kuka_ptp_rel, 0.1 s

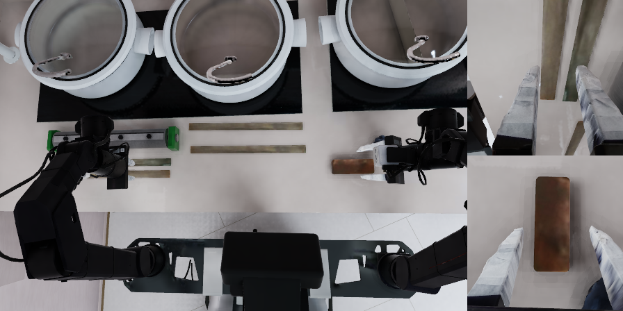R joints -6 104 -52 36 46 -98, 254 -237 52, 0 71 -71, 100 1 1, 64. L joints 10 95 -54 43 -2 -84, 231 366 54, -1 0 -100, 100 7 -1, 32. Camera 149 -2 851, 15 11 -98, 2 -99 -11

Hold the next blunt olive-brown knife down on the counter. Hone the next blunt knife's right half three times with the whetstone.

R: GRIP(64.2)
L: PTP_REL {A1 -7.39, A2 0.90, A3 -1.26, A4 0.22, A5 0.96, A6 -7.45}
L: GRIP(33.3)
